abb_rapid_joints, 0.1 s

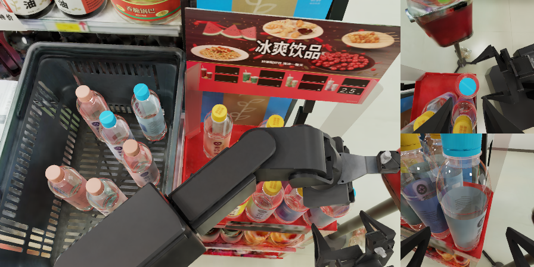R joints 13 6 -2 -123 -7 -2 40, 378 -226 111, 94 1 -34, 1 -100 -1, 99. L joints 80 3 -78 64 81 -41 -64, 422 -199 247, -16 -55 -82, -96 29 0, 39. Camera 309 70 870, 39 -10 -92, -24 -97 0
T_ROB_R: MoveAbsJ [12.9,5.8,-1.7,-123.0,-6.5,-1.8,40.0], vmax, fine, tool0;
T_ROB_R: g_MoveTo 99.0;
T_ROB_L: MoveAbsJ [79.9,2.8,-78.0,64.4,81.0,-41.4,-63.6], vmax, fine, tool0;
T_ROB_L: g_MoveTo 39.2;

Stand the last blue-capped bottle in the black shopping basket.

T_ROB_R: g_MoveTo 98.9;
T_ROB_L: MoveAbsJ [79.2,3.2,-78.7,64.0,80.1,-41.3,-62.2], vmax, fine, tool0;
T_ROB_L: g_MoveTo 39.6;
